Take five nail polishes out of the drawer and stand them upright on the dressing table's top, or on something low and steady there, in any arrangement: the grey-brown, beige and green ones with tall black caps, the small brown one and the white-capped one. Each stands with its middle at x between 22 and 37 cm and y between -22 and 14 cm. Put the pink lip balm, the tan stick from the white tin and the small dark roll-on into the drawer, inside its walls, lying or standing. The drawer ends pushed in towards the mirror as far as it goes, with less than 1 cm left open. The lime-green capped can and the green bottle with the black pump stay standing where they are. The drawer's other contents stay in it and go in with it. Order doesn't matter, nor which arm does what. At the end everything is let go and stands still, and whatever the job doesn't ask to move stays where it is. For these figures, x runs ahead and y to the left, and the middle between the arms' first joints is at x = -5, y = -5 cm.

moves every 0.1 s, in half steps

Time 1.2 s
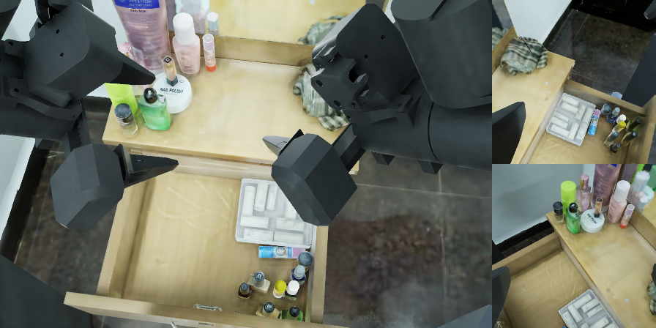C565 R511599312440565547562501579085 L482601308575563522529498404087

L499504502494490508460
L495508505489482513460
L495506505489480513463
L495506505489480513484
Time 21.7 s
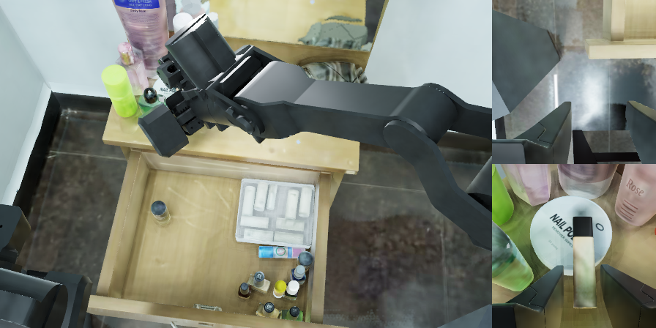C565 R478662355457575550576500565021 L438649277501599515599501489032

hold
hold
hold
hold
R500500500502500500485
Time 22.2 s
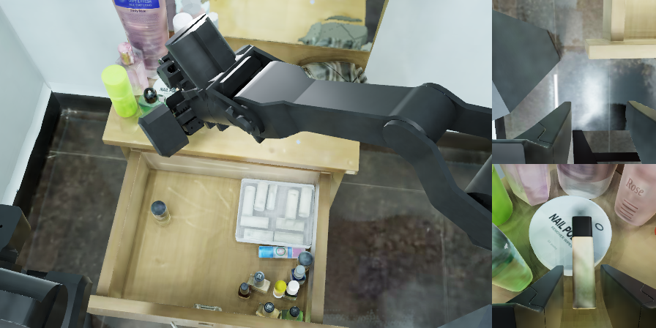C565 R478662355457575550576500565016 L438649277501599515599501489032

R500500500500500500485
hold
hold
hold
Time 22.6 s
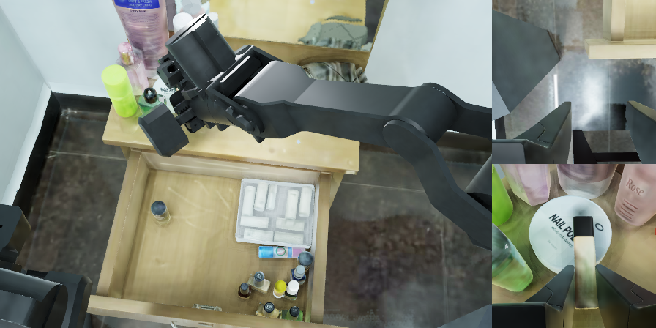C565 R478662355457575550576500565010 L438649277501599515599501489032

hold
R505482485500502500500
R511464467500504498500
R520450438493512496500
R530444419488522493500
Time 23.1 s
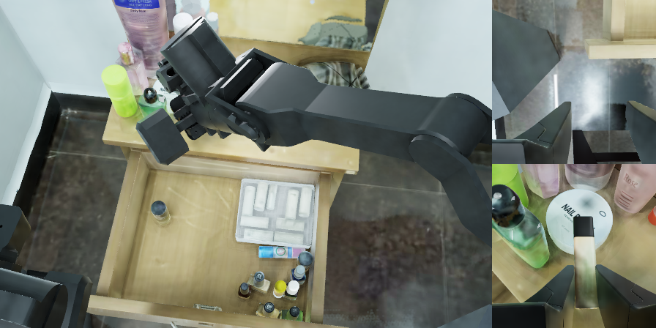C565 R481655347461577550579500561010 L438649277501599515599501489032

R533440408485528489500
R535442405485528487500
R534442410487526491500
R532444412487524491500
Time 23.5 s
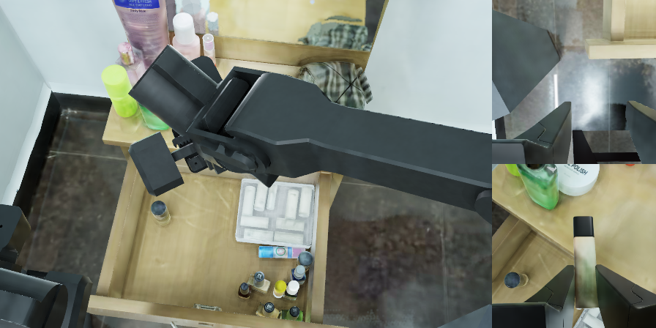C565 R488643328477584549589498545010 L438649277501599515599501489032

R518466448493514496500
R506488484
hold
hold
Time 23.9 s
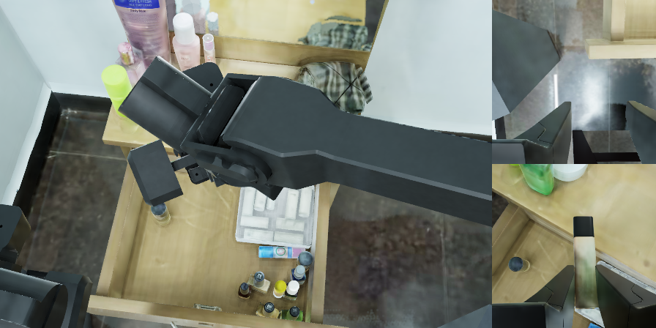C565 R490640324480585548591498541010 L438649277501599515599501489032

hold
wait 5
R494512501
R477548506
R460596512
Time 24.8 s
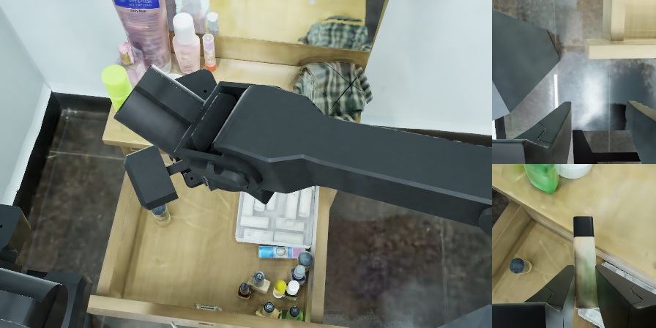C565 R487646325480585548591498541010 L438649277501599515599501489032

R454638513498502499500
R457664508
R468676504
R483674496
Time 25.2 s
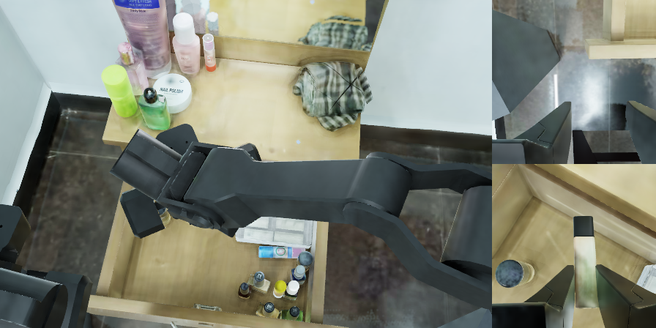C565 R480679326481586548591497540010 L438649277501599515599501489032

R498656490500502498500
R505620488
R506576490
R501530496
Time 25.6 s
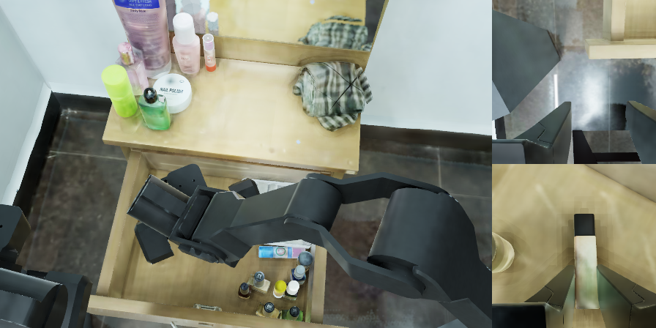C565 R480699325482586548592497540009 L438649277501599515599501489032

R501508498
R504504499
R504504499
R504504499
R504506499
R502504500
hold
R502502500
R502502500500500500515
R502502500500500500515
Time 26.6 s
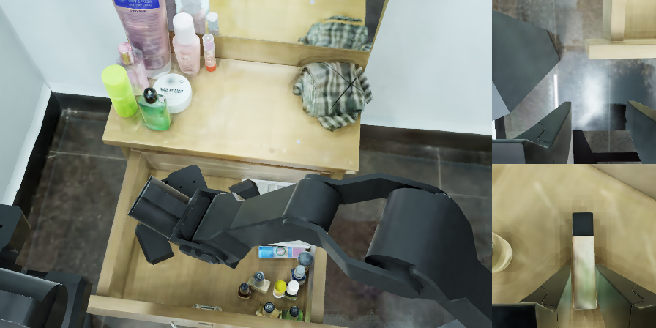C565 R481700325482586548592497539019 L438649277501599515599501489032

R504468499500500498511
R500500500500500500500
R500500500
hold
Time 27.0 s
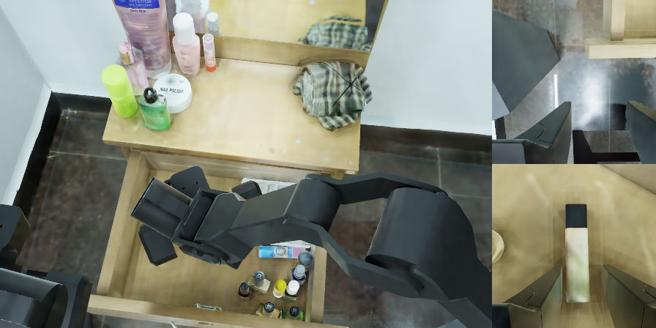C565 R482700324484587547592495539024 L438649277501599515599501489032

R498492500
R496494501
R496496501
R496494501
R496460501
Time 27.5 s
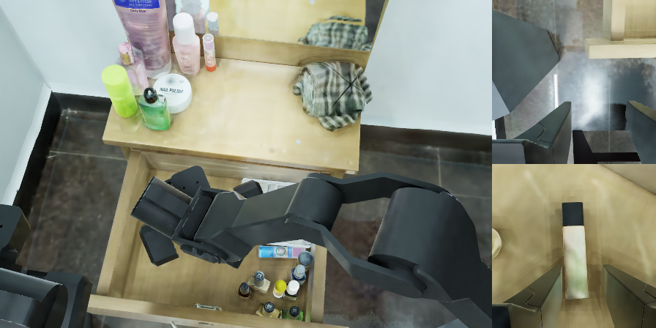C565 R482699324485587547592495539024 L438649277501599515599501489032

R498428500
R506406492
R516400482498502500500
R535416459485508499500
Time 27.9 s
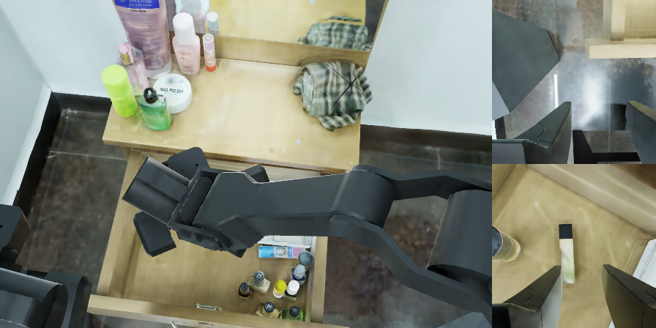C565 R485681322485587546592496538024 L438649277501599515599501489032

R551434438477514497500
R559446430475514498500
R558448433477514497500
R534468461485508499500
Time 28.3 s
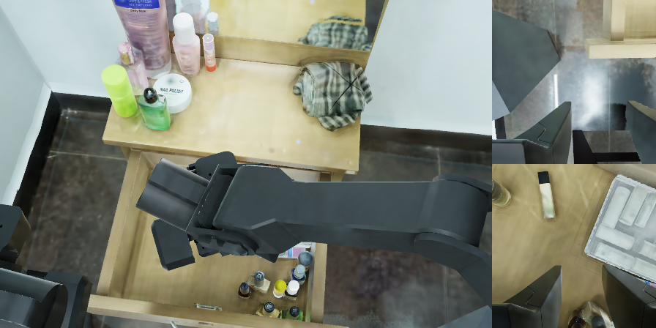C565 R495670309490594533596500529024 L438649277501599515599501489032

R509490487
hold
hold
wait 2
R507506494496502499500
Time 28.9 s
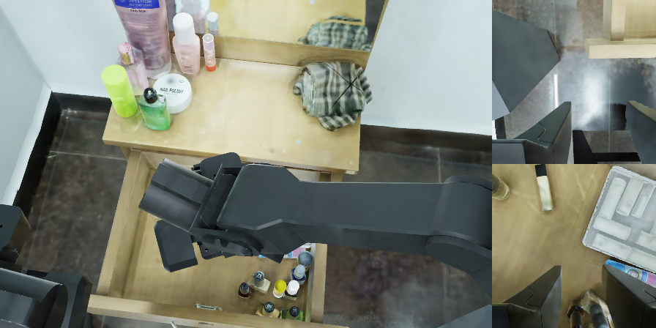C565 R496669308490594532596500529024 L438649277501599515599501489032

R523518476482508500500
R544536452463518499500
R562542432450526498500
R571540417441532496500
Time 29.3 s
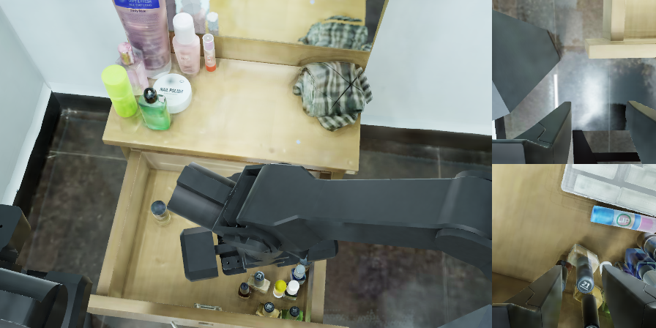C565 R506676298494600508599504515024 L438649277501599515599501489032

R571532411441536494500
R564520415444536491500
R549508431455530492500
R531502456470520495500
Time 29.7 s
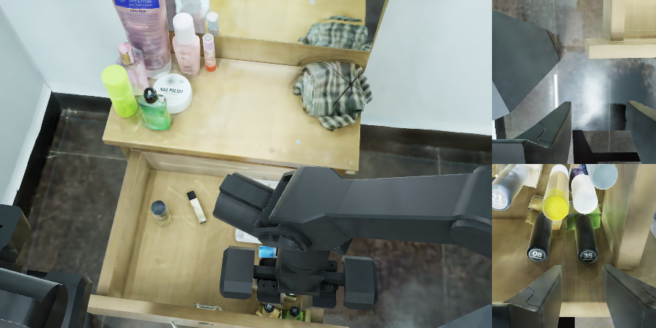C565 R517680283497597475599500490024 L438649277501599515599501489032

R512500483487508499500
R501500496
hold
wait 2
R500506502
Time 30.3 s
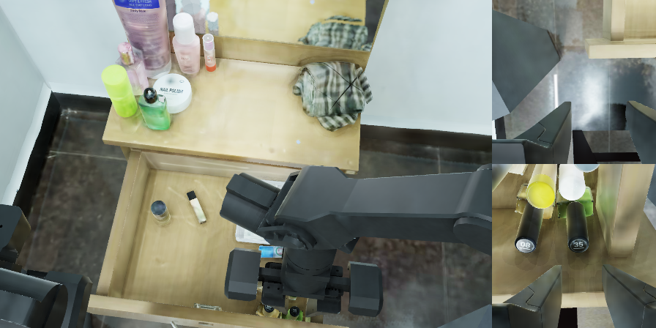C565 R518680282497596471599500488024 L438649277501599515599501489032

R498512500
R496514501502498500500
R496512501
R499512502
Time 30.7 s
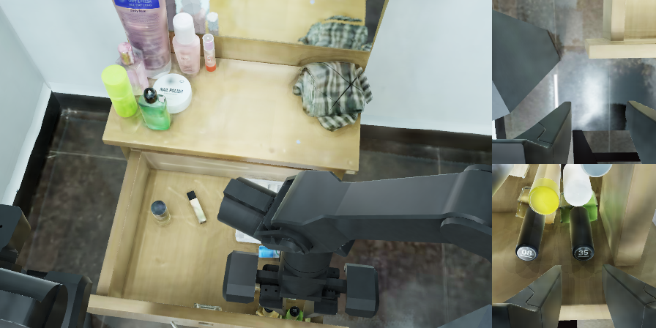C565 R518683282497596472599500489024 L438649277501599515599501489032

R499508502500498500500
R500508500
R500508500
R500510500
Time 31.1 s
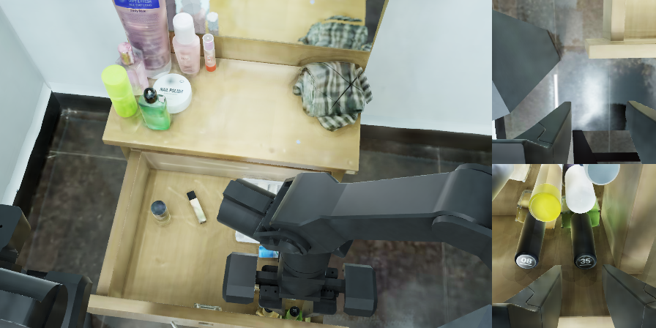C565 R518684282497596472599500490024 L438649277501599515599501489032

R500510502
R500510502
R500510502
R500508500
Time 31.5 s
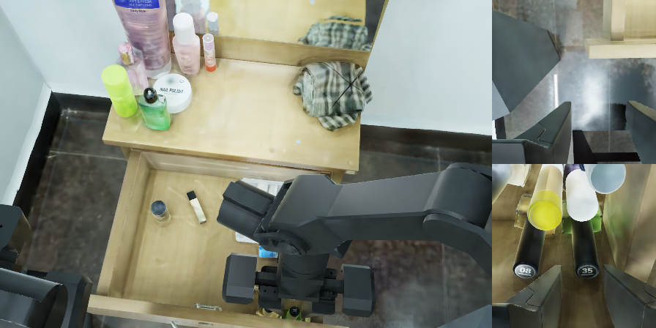C565 R517686282497596472599500490024 L438649277501599515599501489032

R500508500
R502508500
R502510500
R500510500
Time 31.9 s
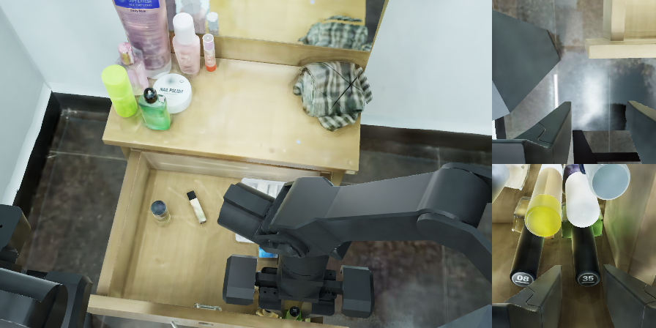C565 R518688282497596472599500490024 L438649277501599515599501489032

R500506502
hold
hold
hold
hold
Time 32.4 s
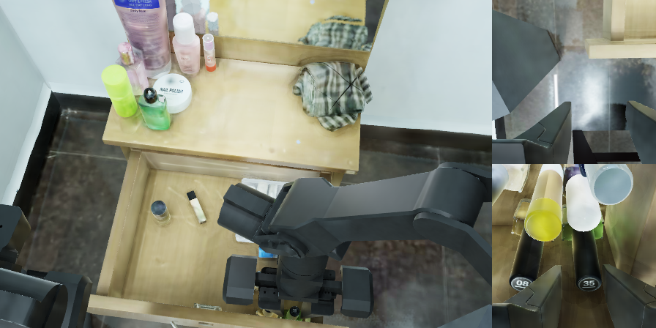C565 R518688282497596472599500490024 L438649277501599515599501489032

R502500500500500500484
R500500500500500500484
R502500500500500500494
hold
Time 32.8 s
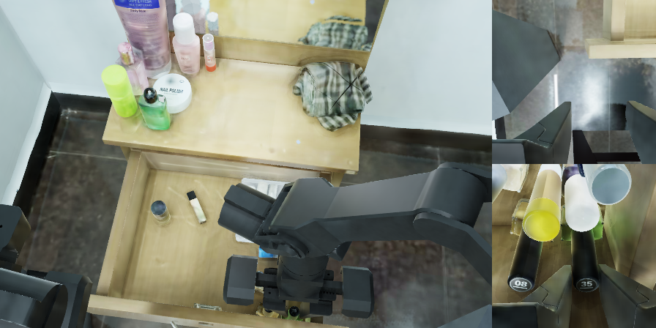C565 R518688282497596472599500490013 L438649277501599515599501489032

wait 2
R500476500500500500504
R500450500
R500418498
R500402500
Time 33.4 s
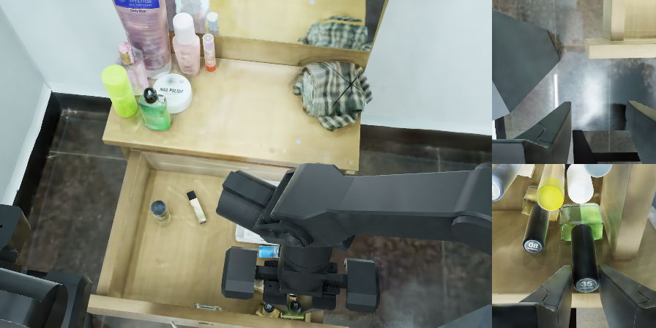C565 R517677282497596472599500490013 L438649277501599515599501489032

R505396511500504500500
R508396523500510500500
R514402542498520500500
R517408554499528502500
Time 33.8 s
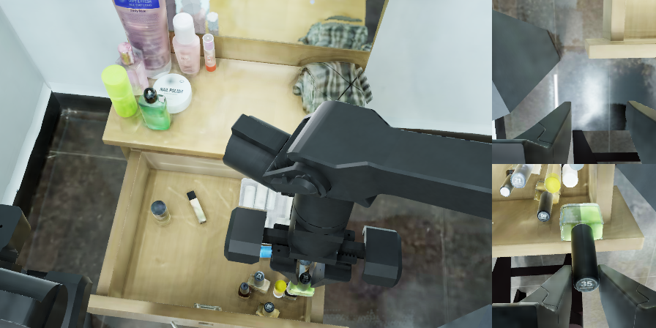C565 R520657288495596472598500481013 L438649277501599515599501489032

R520414557499530502500
R517416554499526502500
R511450530498514500500
R502482510
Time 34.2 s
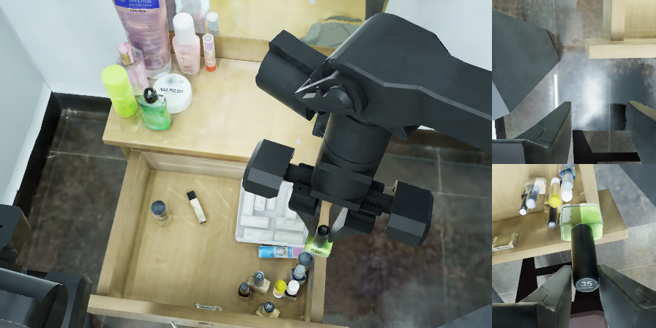C565 R523644296490596472594500467013 L438649277501599515599501489032

hold
hold
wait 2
R498504519500512500500
R501510566500538502500
